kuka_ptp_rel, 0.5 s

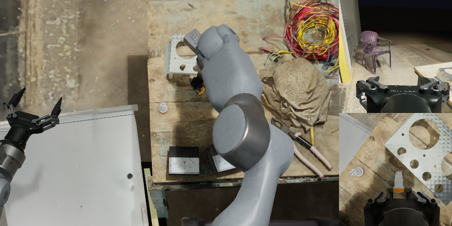R joints 23 80 -118 39 93 -40 -39, 654 -204 61, 6 7 -100, 72 -70 0, 26. L joints 85 -77 -34 -117 -12 26 6, 539 210 210, 95 -17 -26, -18 -98 1, 102. Camera 142 -161 1227, 34 3 -94, 10 -100 0

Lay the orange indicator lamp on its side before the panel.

R: PTP_REL {A1 4.05, A2 0.24, A3 -8.25, A4 6.45, A5 -20.26, A6 28.00, A7 -12.28}
R: GRIP(0.0)
